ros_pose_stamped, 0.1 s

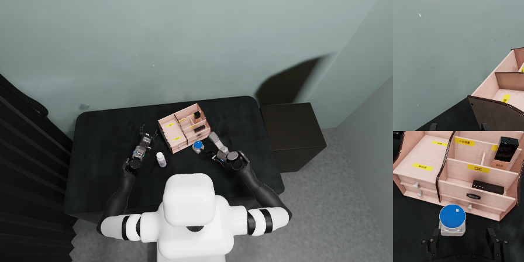R 478 -78 96, 62 52 -58, 66 -75 4, 72. L 590 258 125, 95 -28 -9, -30 -87 -39, 72. Camera -105 -3 1369, 47 -1 -88, -4 -100 0
right_pose: {position: {x: 0.4776, y: -0.0782, z: 0.0963}, orientation: {x: -0.829, y: -0.323, z: -0.432, w: 0.146}}
right_gripper: {position: 0.0724}
left_pose: {position: {x: 0.5896, y: 0.2577, z: 0.1253}, orientation: {x: -0.696, y: 0.249, z: -0.673, w: 0.038}}
left_gripper: {position: 0.0724}

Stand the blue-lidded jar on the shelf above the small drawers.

right_pose: {position: {x: 0.4741, y: -0.0734, z: 0.0965}, orientation: {x: -0.831, y: -0.325, z: -0.425, w: 0.150}}
